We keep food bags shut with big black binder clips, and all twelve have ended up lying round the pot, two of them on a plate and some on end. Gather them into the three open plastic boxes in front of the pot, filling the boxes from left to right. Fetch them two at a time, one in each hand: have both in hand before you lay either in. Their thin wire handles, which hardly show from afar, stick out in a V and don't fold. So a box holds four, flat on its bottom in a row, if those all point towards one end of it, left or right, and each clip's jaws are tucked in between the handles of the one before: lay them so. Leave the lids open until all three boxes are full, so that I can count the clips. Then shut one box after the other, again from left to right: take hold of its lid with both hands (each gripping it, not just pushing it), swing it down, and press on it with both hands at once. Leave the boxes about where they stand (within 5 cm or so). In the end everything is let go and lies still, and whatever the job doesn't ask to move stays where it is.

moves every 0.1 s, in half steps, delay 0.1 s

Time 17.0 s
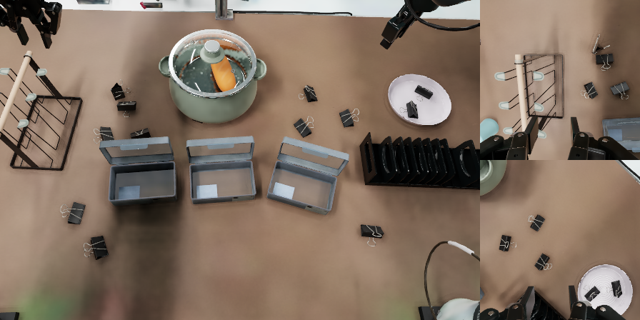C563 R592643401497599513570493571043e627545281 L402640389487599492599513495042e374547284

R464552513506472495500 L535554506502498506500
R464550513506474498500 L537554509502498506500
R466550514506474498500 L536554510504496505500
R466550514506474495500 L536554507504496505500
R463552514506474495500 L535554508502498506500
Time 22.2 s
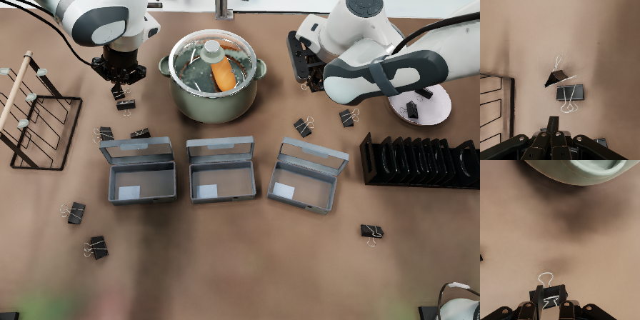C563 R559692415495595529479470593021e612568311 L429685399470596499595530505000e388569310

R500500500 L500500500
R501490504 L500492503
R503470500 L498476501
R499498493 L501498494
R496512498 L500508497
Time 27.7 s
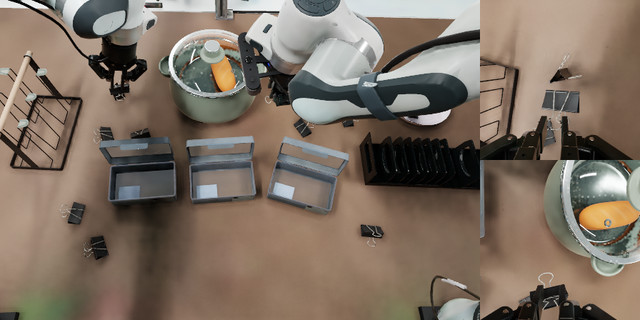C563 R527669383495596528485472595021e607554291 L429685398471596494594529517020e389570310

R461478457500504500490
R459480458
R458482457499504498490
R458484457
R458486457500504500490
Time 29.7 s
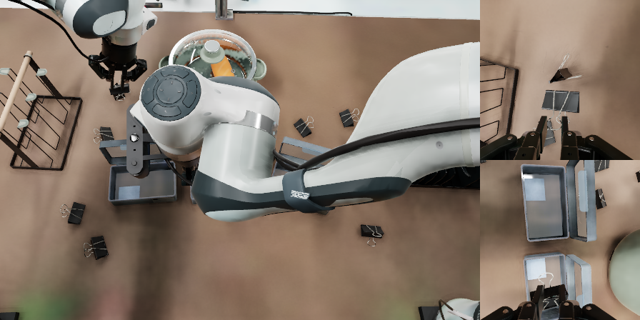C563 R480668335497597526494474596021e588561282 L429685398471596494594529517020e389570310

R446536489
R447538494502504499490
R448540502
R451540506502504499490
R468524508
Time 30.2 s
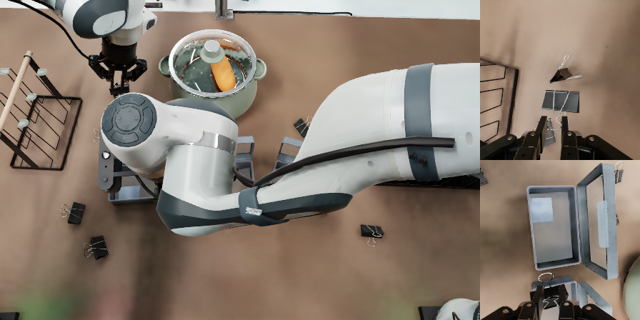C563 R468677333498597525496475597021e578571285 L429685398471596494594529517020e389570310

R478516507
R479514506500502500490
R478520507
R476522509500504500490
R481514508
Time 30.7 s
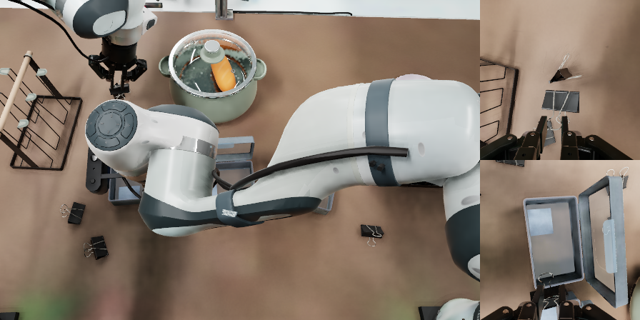C563 R461683334498597525498475597021e572579286 L429685398471596494594529517020e389570310

R485512504
R488512504
R492508503
R491506505
R491508505
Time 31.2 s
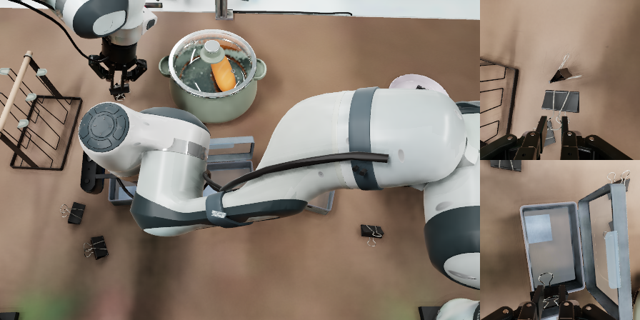C563 R459685335498597525499475597021e570584286 L429685398471596494594529517020e389570310

R489512506
R491510505502502499490
R492504503
R496500501
hold
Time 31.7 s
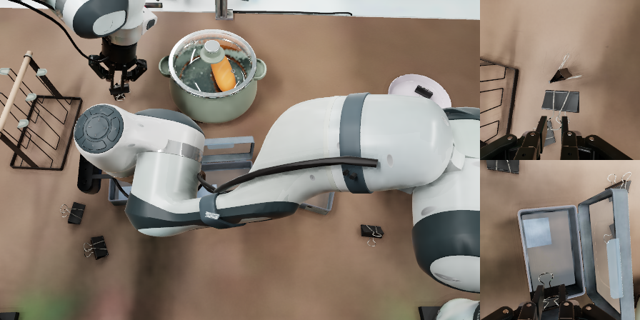C563 R457686335498597525499475597021e568587287 L429685398471596494594529517020e389570310

hold
hold
R499516506
R499530511
R497542515499500498490
R494540515
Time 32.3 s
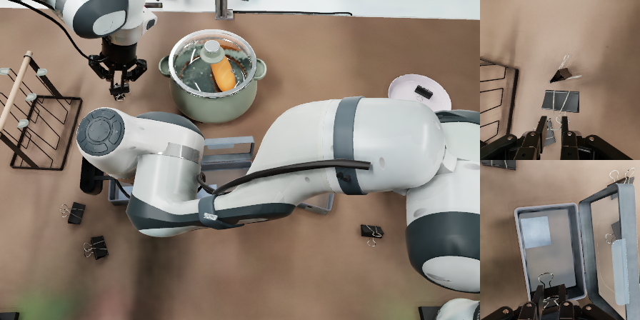C563 R457691336499597525500475597021e567589287 L429685398471596494594529517020e389570310

R496536508
R500532503
R501530502
R501528502
R504522502
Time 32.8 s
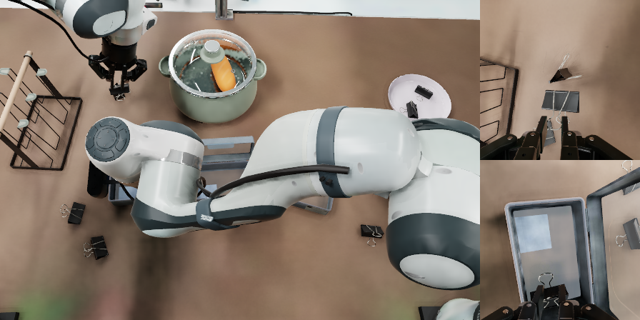C563 R457700338500597524499476597021e565594288 L429685398471596494594529517020e389570310

R505518503
R510512503
R512508503
R510502503500500500514
R506500501500500500513
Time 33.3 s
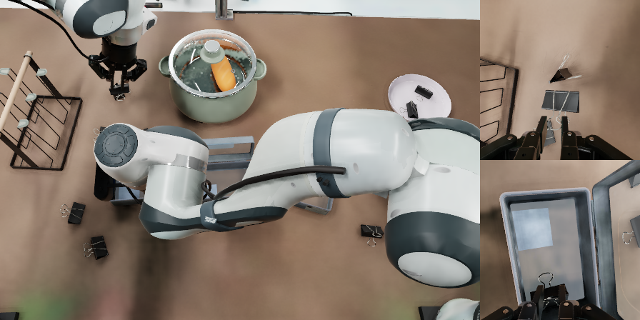C563 R460704338500597524500476597020e566595289 L429685398471596494594529517020e389570310

R500500500500500500513
R499500498500500500507
hold
hold
R500480500
R502462499
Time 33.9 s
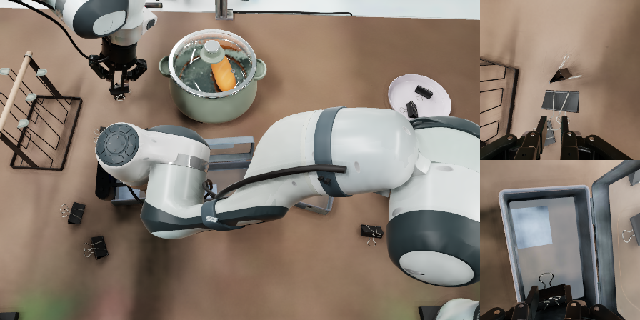C563 R459703338500597524500476597034e566592289 L429685398471596494594529517020e389570310

R505438491
R508434481
R506446482
R526458487500502500509 L505486483500504500490
R544462491498506501509 L508472468499508498490
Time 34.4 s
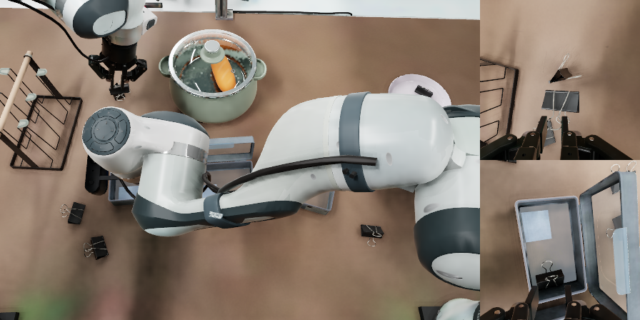C563 R461688335500597525500475597035e571583287 L429684398471596494594529516020e388568308

R559460494497516502507 L510460451499518496490
R562462497495522504500 L509460450498524494490
R561474500494528505500 L508464445498526494490
R559476504495534507500 L512464447499530496490
R560476511494536505500 L512466444499530496490
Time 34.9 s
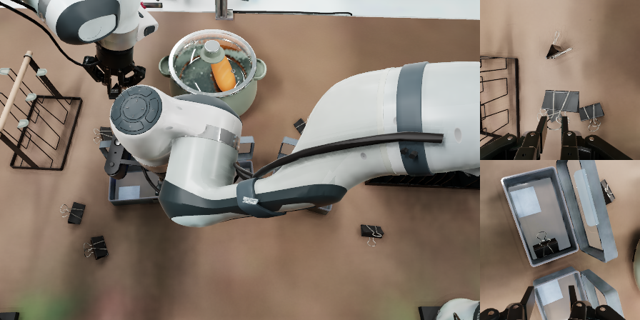C563 R475679335502598521520479596043e580570286 L432675386474597498597526497020e386558299

R560478511494536505500 L511468443498528494490
R561482516495536504500 L509470444498528494490
R559482520495536504500 L511470446501530494490
R556484522495536504500 L513474442501530494490
R558484525494536502500 L513476439499530496490
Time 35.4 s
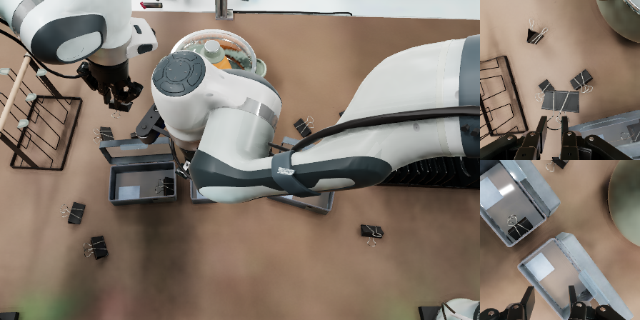C563 R492673341505599514556486581043e589561284 L436665369479598505592521466020e382548282

R558488525496536501500 L510482439500530497490
R555488528496536501500 L513484439500530497490
R555494531496536501500 L513490436500530497490
R556494532496536501500 L514494438500530497490
R555496531496536501500 L513502436502530496490
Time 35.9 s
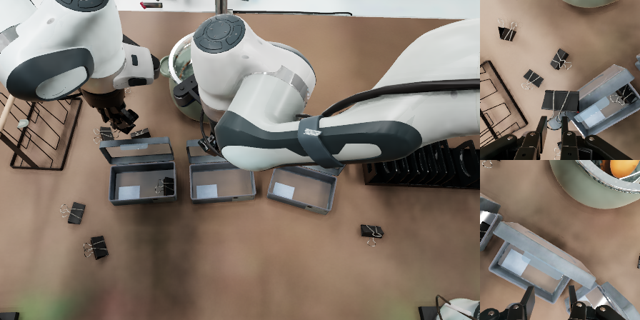C563 R506671348507599509579489560043e595557285 L439662354483598510580520443020e381543266

R554498529496536501500 L513506436502528496490
R553500532497536500500 L513512436502528499490
R554502533499536498500 L517516438502530499490
R555504531498536497500 L518530448503530498490
R555504531496536498500 L514540456503530498490
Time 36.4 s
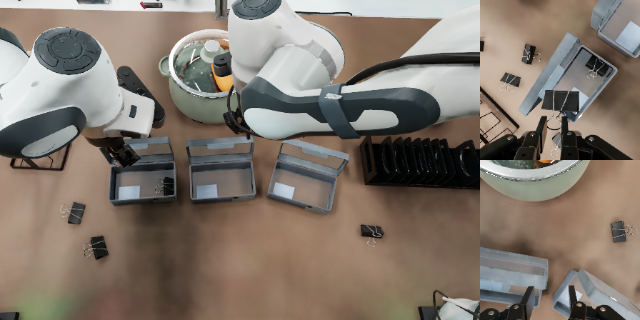C563 R520671357510599503595489529043e600555286 L443665338488598516561520423020e379541254

R554506533496536498500 L512554473503530500490
R553506532499536498500 L513558487503530500490
R549508527499534496500 L511550501503528500490
R543508525499530496500 L508534507503524500490
R530506519499522498500 L503516508504518502490
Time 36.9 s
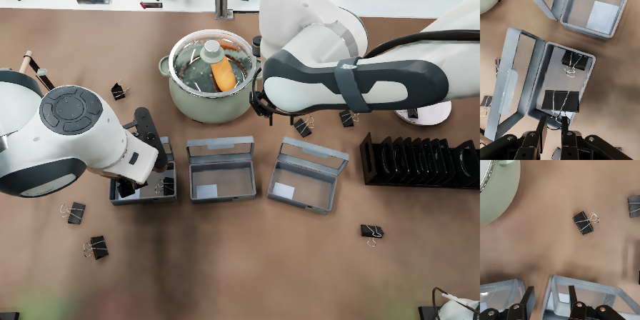C563 R536673366513599497599486493043e602555289 L446678332493598521535522409020e381541257

R522506515499516498500 L504518505504522502490
R520506512499514498500 L505522506506526501490
R512504509500508500500 L504516505503516500490
R510502510500508500500 L502514506503514500490
R511502507499510498500 L505512506503516500490
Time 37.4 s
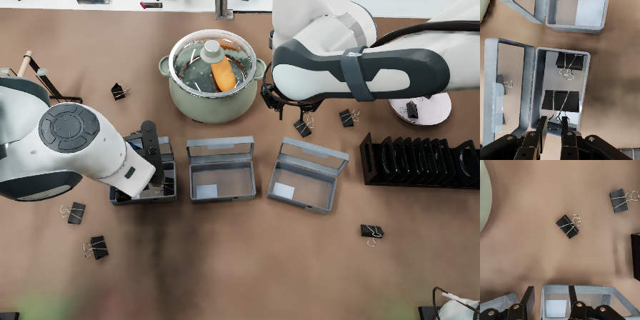C563 R540674369514599495598486483043e603556290 L446682333496597525519525405020e382542261

R515504509499510498500 L505518506503516500490
R508502507 L502510506501510502490
R505502503500504500500 L502506506
R507502505500504500500 L502508506500504500490
R509502505500506500500 L502514506500506500490
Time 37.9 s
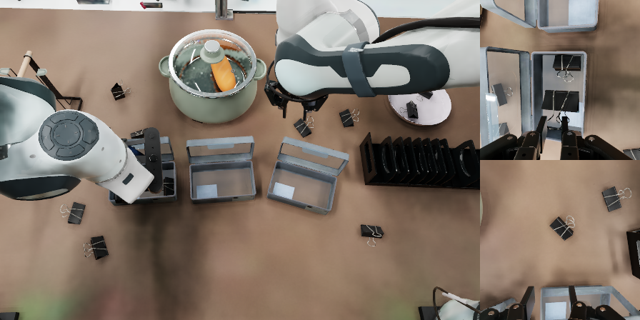C563 R542674371514599493596485477043e603556291 L447685334497596527510527404020e382542264

R509504505 L505512509
R504502502 L505506506
L504500502
hold
hold
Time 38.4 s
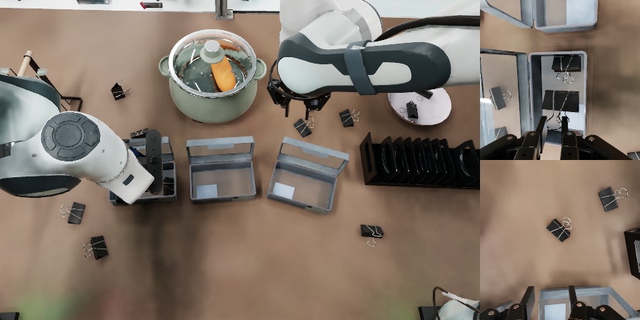C563 R544674371514599493596485475043e603556291 L447687335498596527508527404020e383543268

R516506510500508497500 L507512505501502502490
R533510520500516497500 L509524508
R549516530499524496500 L512538509
R553516532499530496500 L510538510500502500490
R553516532499530493500 L509532505
R551514529499530493500 L509528505
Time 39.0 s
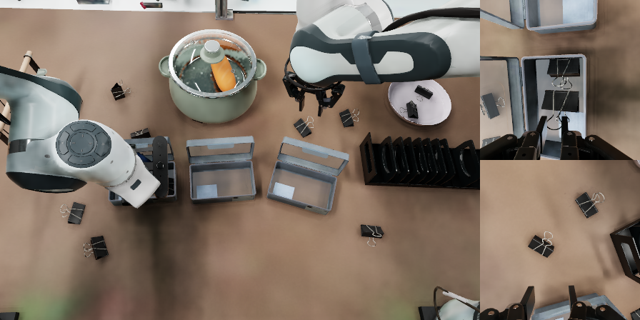C563 R555678377516598490588481456043e604557294 L449694336498596527506527404020e384546277

R549514530501532494500 L509524505
R552516530501532494500 L511522504
R553516532499532493500 L512518503
R552516530499530493500 L514514504
R550514532499530493500 L515510506
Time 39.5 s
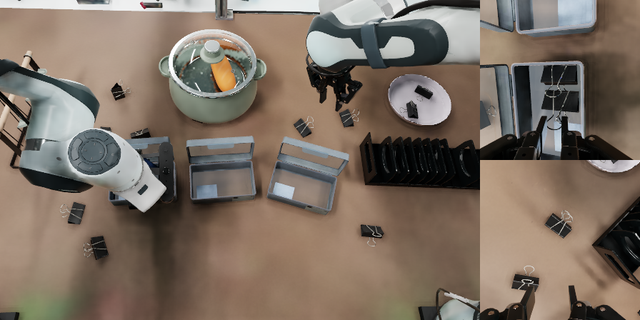C563 R569682385518597485569476432043e605561299 L451700336498596527506527404020e386549284

R552514530501532492500 L515508506
R541510526500532490500 L510506503500500500514
R528508519500530490500 L504504502500500500513
R521506514501530492500 L500502503502500499513
R521506514501530492500 L500500503502500499506
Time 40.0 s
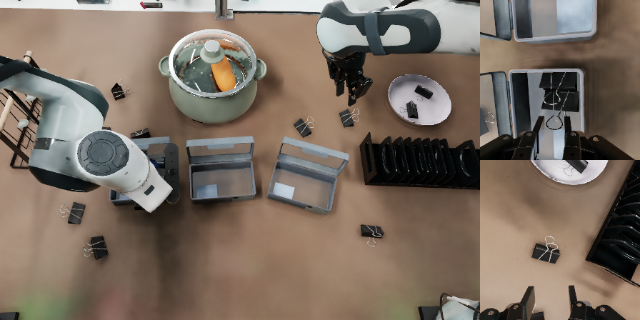C563 R580685392521596480544472415043e604565304 L453701336499596527506527404030e388551286

R521504511500530490500
R518504514501530489500
R518506514501524492500 L500480500
R520506512501518494500 L502460499
R511502507500508497500 L500438490
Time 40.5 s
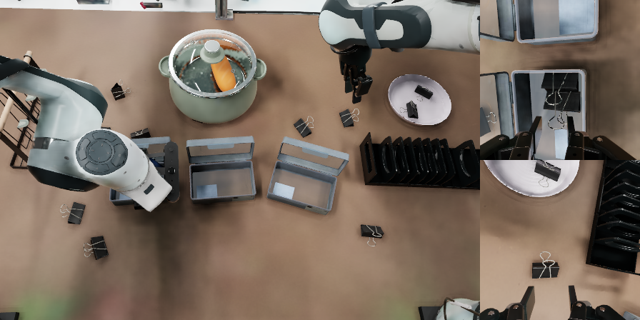C563 R586687395523594475517471406043e603569308 L454697337499596527506527404033e387549282

L495432481
L495446481
L482464468498496504509
L473476453497494502509
L461482444498490504507
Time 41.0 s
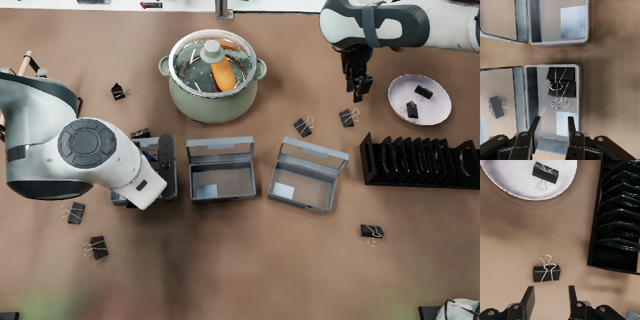C563 R587687396523594475517471406043e603570308 L452686331498596527507527404038e383543267

L453488448499488506500
L455502446498488507500
L456502448498488507500
L453500448498486507500
L455498446499486506500
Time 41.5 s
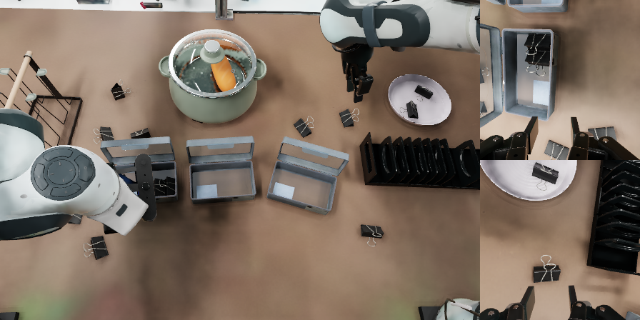C563 R587686396523594475516471406043e603570308 L441684317490596524517526405042e380541249

L453500448499488506500
L453500448501488507500
L474500470501492504500
L479500476501492504500
L473502473499488506500
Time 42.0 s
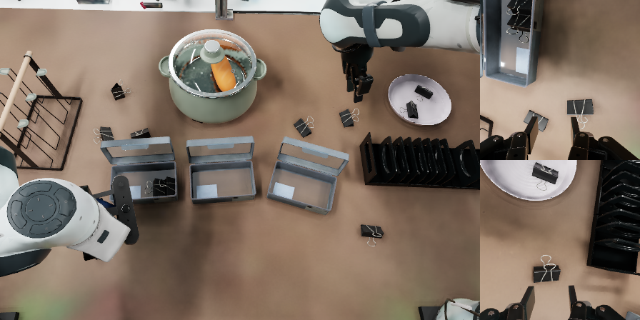C563 R587686396523594475516471406043e603570308 L431684305482596522526526407042e374542236

L477500475501492504500
L485496481501492504500
L482502484499488506500
L489502489499492506500
L491500489501494504500
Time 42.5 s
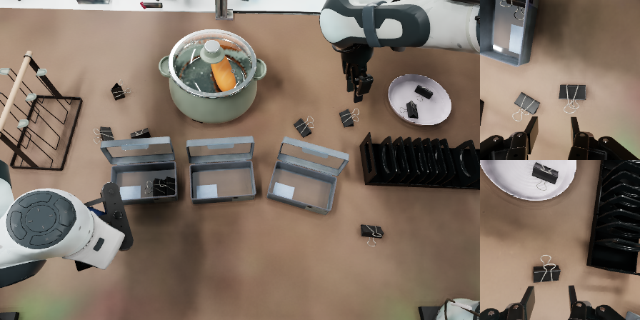C563 R587686396523594475516471406043e603570308 L426685299476595520533527409042e372542232

L489498489501492504500
L487498487501492504500
L494498492
L492500493501496502500
L491500492
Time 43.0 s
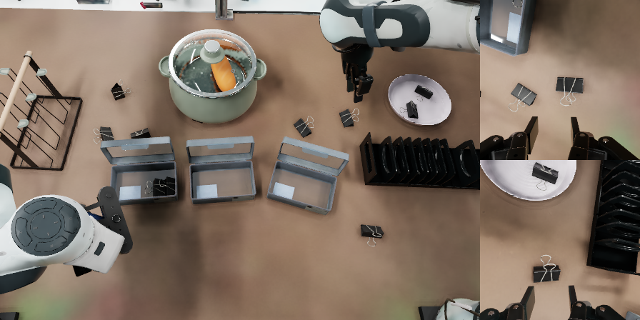C563 R587686396523594475516471406043e603570308 L424685297473594519537528411042e371542231

L489500489501496504500
L490498490
L495498497
hold
hold
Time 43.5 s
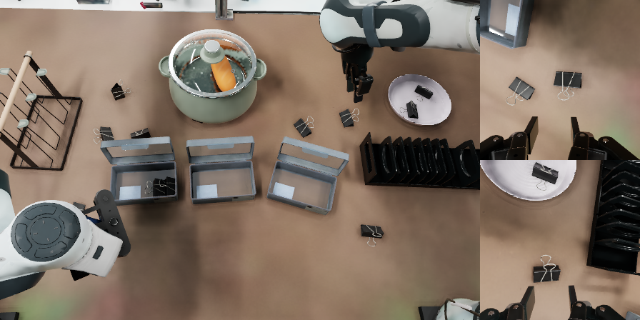C563 R587686396523594475516471406043e603570308 L422685295471594519538529412042e371543231

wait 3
R512514499 L504520505
R520526497 L509540508
R528542496 L511560511500498500500
R525548496 L510562513
R518548496 L506552511
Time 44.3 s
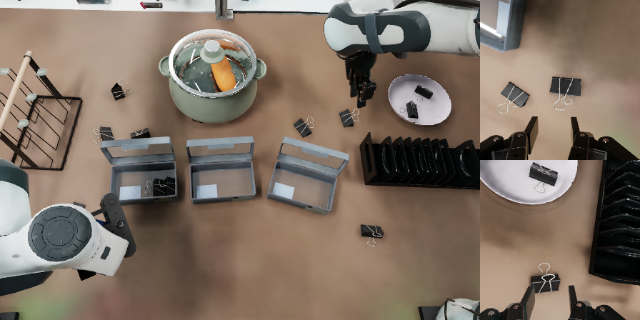C563 R591692395523594475516471406043e603570309 L423693297470594518538529412042e378542240

R510544500500498500500 L505544506502498499500
R504534499 L502532503502498499460
R502532499 L504528502500500497460
R502526499501500502460 L502514503500500497461
R501522502500500500460 L503506500500500500471
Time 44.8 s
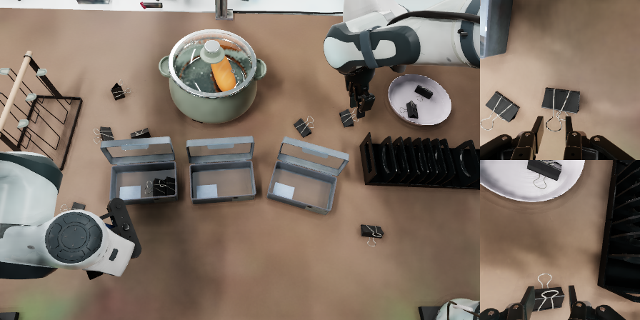C563 R593702394524594475517471406041e602573311 L423702298471594518539529413025e385542258

R501512502500500500460 L503500498500500500479
R500504503498500501470 L503500498500500500479
R498500501500500503478 L503500500500500500479
R498500501498500501479
R498500501500500500479 L502486499
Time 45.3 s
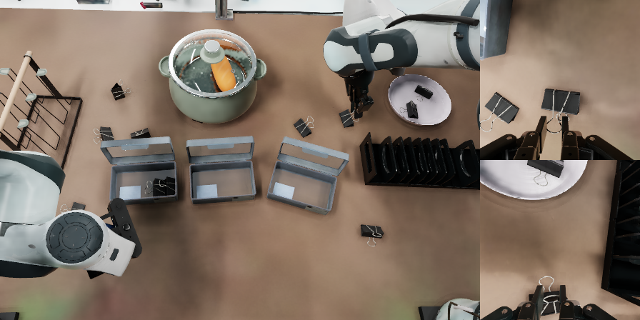C563 R594704394524594475517471406022e602574312 L423703298471594518539529413021e384542257

L502470499
R500486500 L500444500
R500472500 L498432497
R500472500 L498454497
R502456499 L499462498
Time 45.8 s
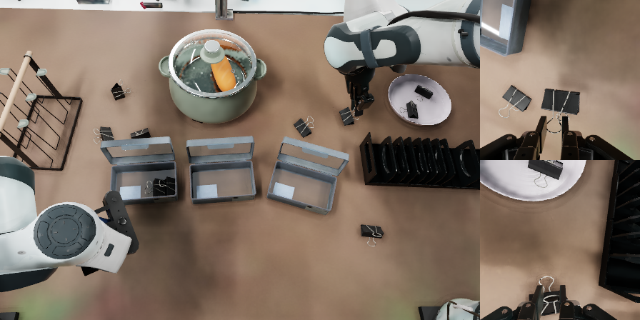C563 R593701394523594475517471406022e603573311 L423691298470594519539530413021e379542239

R503442500 L497460500
R502442499 L500464500
R503466498 L499486496
R503492498 L499508498
R503490500 L501504504
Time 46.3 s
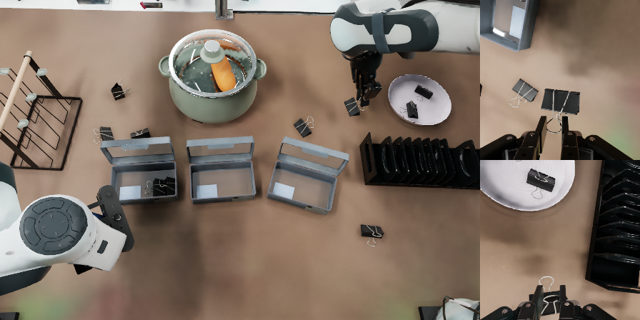C563 R593690394523594475517471406022e605568308 L423685297470594518539530413021e373543231

R501482502
R502482499
R502486499
R502492499
R502496499
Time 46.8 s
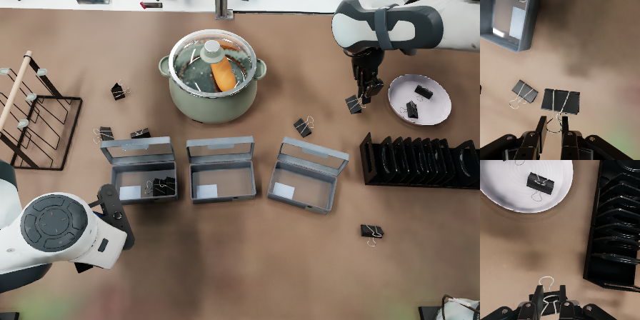C563 R593687394523594475517471406022e605567307 L423685298470594518539529413021e374542232

hold
hold
hold
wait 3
R483490491500498500490 L509500518499504498490
R464480483500494503490 L521498537499506498490
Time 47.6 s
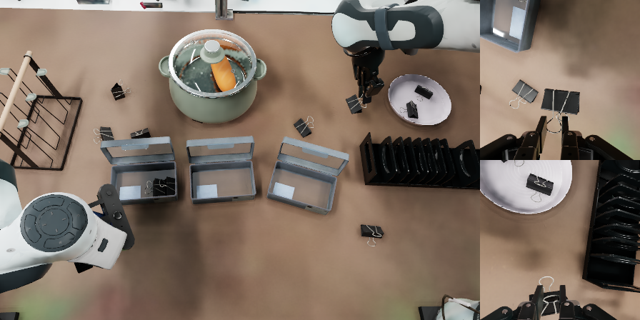C563 R593687393524594475517471406022e605566306 L423685298471594519539530413021e374542233

R447470475499490506490 L531498555499508498490
R448470472499486508490 L534498560500512500490
R451474473499480511490 L536498561500514500490
R449474471498476514490 L536500558499514498490
R448476472500474516490 L536502561499512498490
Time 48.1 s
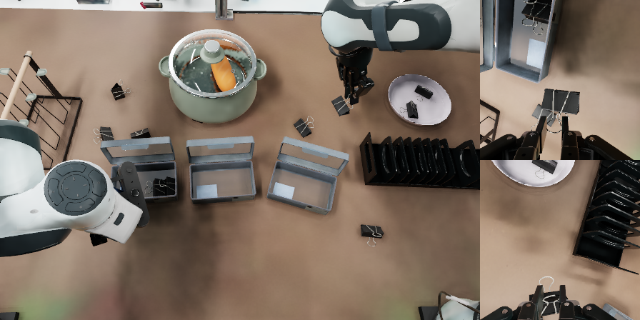C563 R580679387520595478532472410022e605561300 L431684313473594521530529409021e380541245

R446476471500472516490 L533502561500512500490
R448478472501472514490 L528502549500512500490
R454480478500476513490 L520502532500510500490
R469486484500484510490 L509502518500508500490
R476492489501488507490 L510502520500510500490
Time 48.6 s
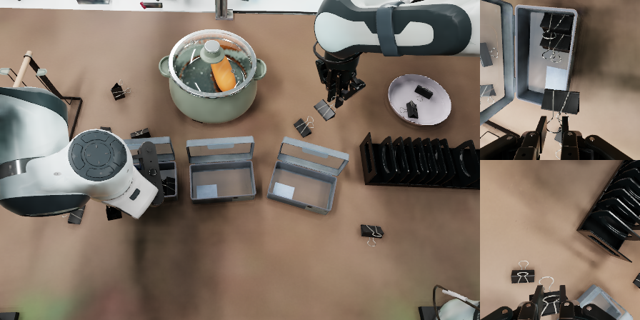C563 R567672380513597482557477421022e607556294 L438685325476594524520528406021e383542259

R476494489501488507490 L513502523500512500490
R484496492501492504490 L510502515499508498490
R488496494500494503490 L507502512499506498490
R488496494501492504490 L507502512500508500490
R485494494501494504490 L510504515500508500490
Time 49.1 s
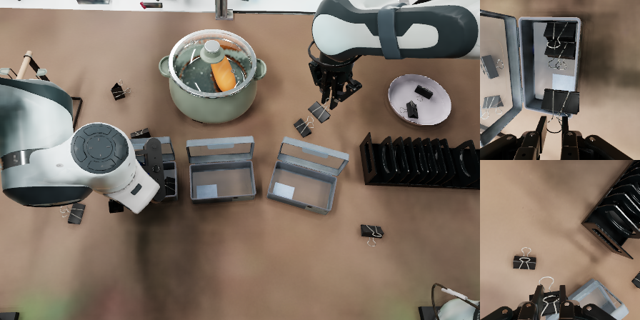C563 R562671378511598483565480426022e608555292 L440685329478594525511528405021e383542263

R492496496 L506502511
R493498498500496503490 L506502511500504500490
R489498496500494503490 L507500509
R488496494500496503490 L510502513500504500490
R491498495500496503490 L506502513500504500490
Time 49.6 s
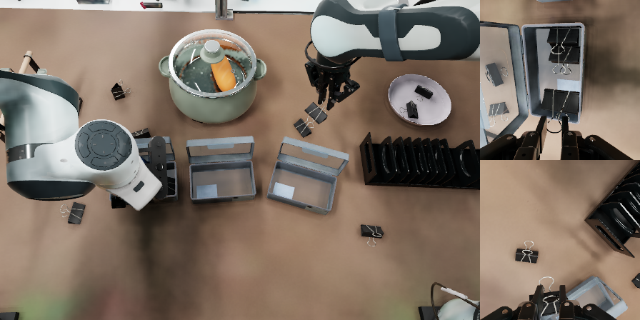C563 R561670376510598484567481428022e608554291 L441686332479594526508528404021e383543266

R496500498 L503502508
hold
hold
hold
L504512505
L505526509
